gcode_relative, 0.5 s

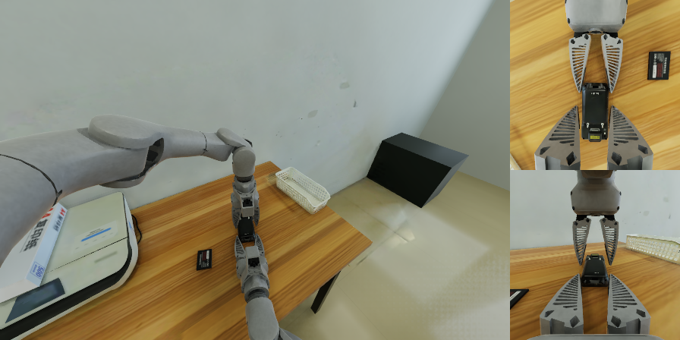R 495 51 15, 95 14 -29, 15 -99 0, 67. L 550 57 39, 0 0 -100, -16 99 0, 73. Base. Camera 54 27 666, 81 -1 -58, -1 -100 0

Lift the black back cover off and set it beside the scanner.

T1 G91 G1 X-0.6 Y-0.3 Z-0.4 A0.0 B0.0 C0.0 S25.4
T2 G91 G1 X-1.9 Y0.7 Z-6.5 A0.2 B0.2 C-0.1 S33.2
